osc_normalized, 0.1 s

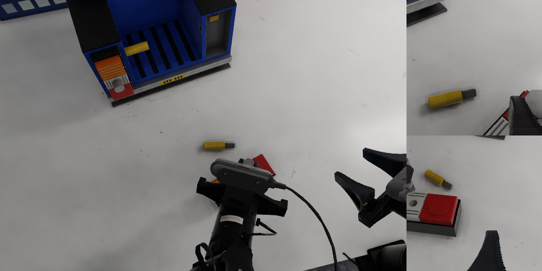R 175 -219 161, 77 35 -53, 41 -91 0, 62. L 225 -49 129, 72 -44 -53, -50 -87 4, 19. Camera 91 66 683, 36 -9 -93, -24 -97 0

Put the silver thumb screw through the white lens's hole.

[0.000, 0.000, 0.000, 0.000, 0.000, 0.000, -0.24, -0.005, 0.006, -0.029, 0.005, -0.010, -0.005, 0.87]
